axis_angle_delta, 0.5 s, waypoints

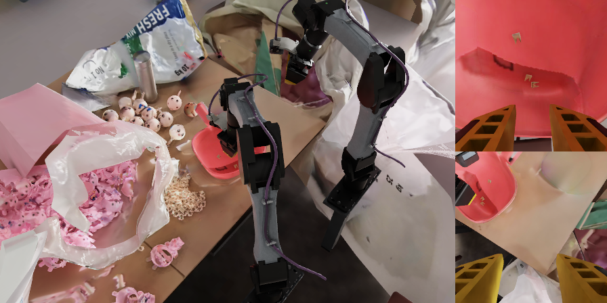R 316 -286 234, 30 28 -91, 51 -85 -9, 54. L 325 -55 87, 0 -3 -100, -13 -99 3, 30. Camera -165 580 1137, 39 -46 -80, -77 -64 0

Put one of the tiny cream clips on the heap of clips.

left position: 0.3 0.0 -3.2; rotation: 0.42 -0.11 0.90 2.4; gripper: 3.1
